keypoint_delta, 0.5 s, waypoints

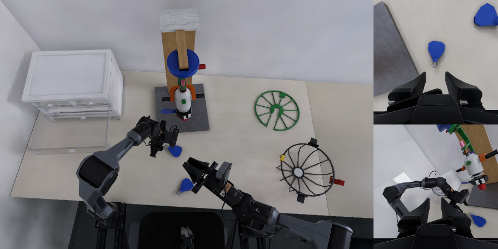R 23 775 170, -79 -1 62, 48 61 62, 25. L -92 1008 313, 14 99 1, -26 5 -96, 44. Camera 1088, 2 93 37, 100 -2 0

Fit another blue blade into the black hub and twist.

R500500500502502503498497497 L514502511483497485497504490
